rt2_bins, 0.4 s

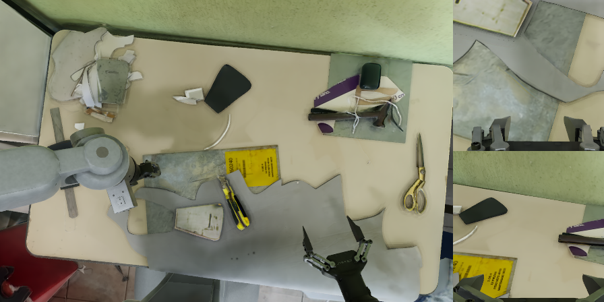R 302 -323 197, 78 26 -57, 30 -95 -2, 102. L 355 117 85, -13 -6 -99, -44 90 0, 59. Camera 406 -91 914, 5 1 -100, 9 -100 0

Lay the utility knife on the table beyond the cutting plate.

0 128 128 128 128 128 128 0 124 46 127 108 166 137 123
